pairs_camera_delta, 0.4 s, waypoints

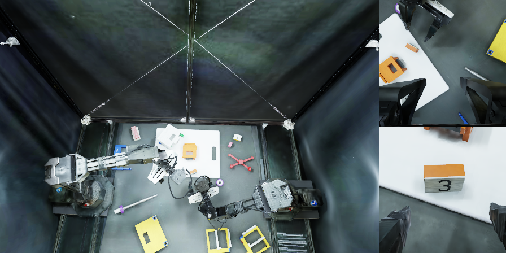R 37 275 1200, -29 -53 80, 94 -30 15, 62. L -100 209 1052, 14 52 84, -60 73 -34, 55. Camera 1254, 3 -42 -91

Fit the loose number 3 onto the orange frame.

R: position x=-1 y=-8 z=+3 rotation rx=+0.1 ry=-0.7 rz=-0.1 grip=+1 | L: position x=+0 y=+0 z=+2 rotation rx=+0.0 ry=-0.4 rz=-0.2 grip=+1
